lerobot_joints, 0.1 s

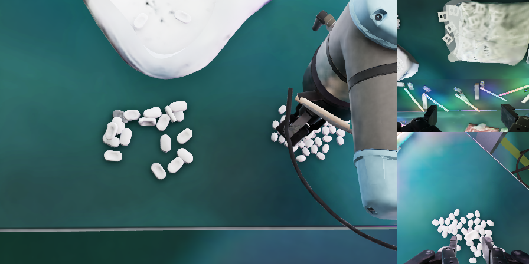R joints 92 -93 143 -139 -90 -40, 326 -160 28, 0 0 -100, -68 74 0, 39. L joints 72 -126 112 -102 -82 -17, 371 362 418, 47 0 -88, -1 100 0, 87. Camera 96 41 790, 27 -8 -96, 0 -100 9
{"right_j1.pos": 92.0, "right_j2.pos": -93.4, "right_j3.pos": 142.5, "right_j4.pos": -139.0, "right_j5.pos": -90.1, "right_j6.pos": -40.2, "right_grip.pos": 45, "left_j1.pos": 72.0, "left_j2.pos": -126.5, "left_j3.pos": 112.0, "left_j4.pos": -102.2, "left_j5.pos": -81.9, "left_j6.pos": -16.6, "left_grip.pos": 99}

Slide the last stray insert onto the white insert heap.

{"right_j1.pos": 92.3, "right_j2.pos": -94.1, "right_j3.pos": 143.3, "right_j4.pos": -139.6, "right_j5.pos": -90.1, "right_j6.pos": -50.9, "right_grip.pos": 44, "left_j1.pos": 72.0, "left_j2.pos": -126.5, "left_j3.pos": 112.0, "left_j4.pos": -102.2, "left_j5.pos": -81.9, "left_j6.pos": -16.6, "left_grip.pos": 100}
